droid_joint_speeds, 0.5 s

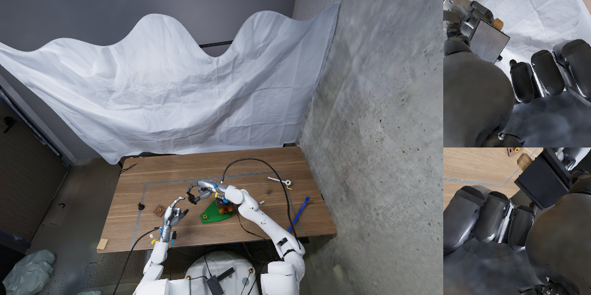R joints -31 -32 -33 -123 -3 -27 35, 464 123 295, -32 66 -68, -94 -30 15, 58, tips -77 -133 221, -77 -204 222, -31 -144 124, -10 -148 121, 4 -150 111. L joints 80 35 12 -103 -19 -38 8, 436 163 249, 33 -92 21, 94 31 -13, 68, tips -61 123 229, -60 204 230, -23 143 133, -4 147 129, 11 154 118. Camera -90 -40 1311, 67 -1 -75, -6 -100 -3

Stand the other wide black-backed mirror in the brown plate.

[-0.02, 0.00, 0.00, -0.02, 0.00, 0.01, -0.01, 0.84, 0.000, 0.000, 0.000, 0.000, 0.000, 0.000, 0.000, 0.000, 0.000, 0.000, 0.000, 0.000, 0.000, 0.000, 0.000, 0.00, 0.00, 0.00, 0.00, 0.00, 0.00, 0.00, 0.25, 0.000, 0.000, 0.000, 0.000, 0.000, 0.000, 0.000, 0.000, 0.000, 0.000, 0.000, 0.000, 0.000, 0.000, 0.000]
